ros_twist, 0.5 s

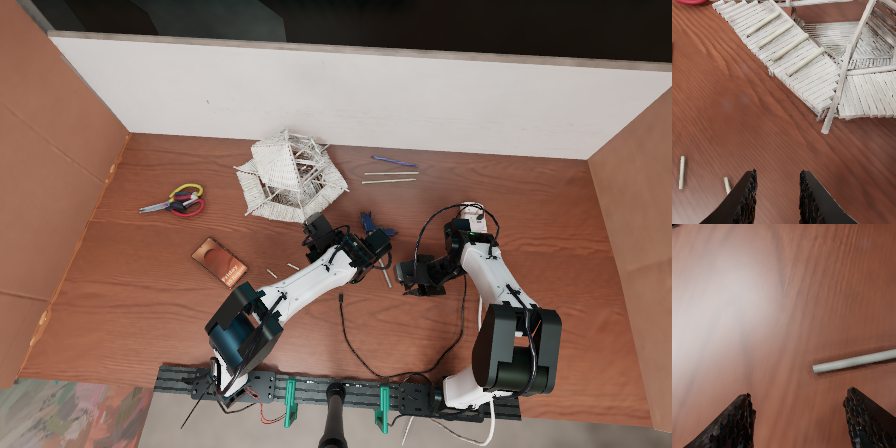R 269 -163 86, -15 57 -81, 97 25 -1, 45. L 350 91 151, 56 59 -58, 71 -70 -3, 19. Camera 66 9 914, 40 3 -92, 7 -100 0

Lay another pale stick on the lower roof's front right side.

right_twist: {linear: {x: 0.000, y: 0.000, z: 0.000}, angular: {x: 0.00, y: 0.00, z: 0.00}}
right_gripper: {position: 0.046}
left_twist: {linear: {x: -0.071, y: 0.085, z: -0.056}, angular: {x: 0.04, y: 0.02, z: 0.07}}
left_gripper: {position: 0.024}
